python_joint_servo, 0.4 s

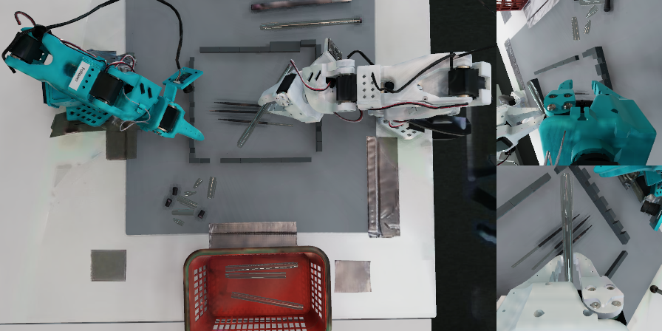R joints -1 -43 62 32 -36, -9 -23 67, -4 62 -78, 57 66 49, 8. L joints 31 -89 82 56 7, -65 81 61, -27 -57 -77, 23 74 -63, 23. Camera -117 -19 865, 1 2 -100, 5 -100 -2
right.servo_j([-0.011, -0.746, 1.083, 0.565, -0.623])
right.gripper.move(0.008)
left.servo_j([0.543, -1.548, 1.438, 0.974, 0.120])
left.gripper.move(0.023)

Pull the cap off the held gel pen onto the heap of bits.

right.servo_j([0.085, -0.743, 1.269, 0.145, -0.337])
right.gripper.move(0.000)
left.servo_j([0.520, -1.349, 1.433, 0.740, 0.120])
